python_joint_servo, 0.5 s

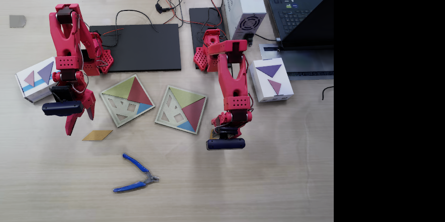R joints -1 -25 50 42 -33, 198 -192 45, 39 0 -92, -76 57 -32, 72. L joints 0 32 -16 74 -151, 241 190 22, 0 1 -100, 89 45 1, 43. Camera 388 24 622, -34 2 -94, 4 100 1
right.servo_j([-0.026, -0.428, 0.877, 0.725, -0.584])
right.gripper.move(0.072)
left.servo_j([-0.004, 0.552, -0.286, 1.295, -2.642])
left.gripper.move(0.043)

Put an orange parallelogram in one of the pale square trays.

right.servo_j([-0.018, -0.428, 0.881, 0.714, -0.586])
right.gripper.move(0.073)
left.servo_j([-0.008, 0.581, -0.260, 1.248, -2.643])
